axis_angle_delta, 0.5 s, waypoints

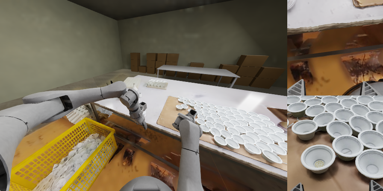R 525 -387 104, 51 -61 -60, -77 -64 0, 83. L 486 39 110, 24 -17 -96, -59 -81 -1, 73. Base. Camera 45 24 646, 87 0 -50, 0 -100 0

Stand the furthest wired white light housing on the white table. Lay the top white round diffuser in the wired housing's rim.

right position: 0.0 0.0 0.0; rotation: 0.15 0.39 0.91 0.1; gripper: 8.4
left position: 0.0 0.0 0.0; gripper: 7.2
base: 2.5 -0.6 1.0
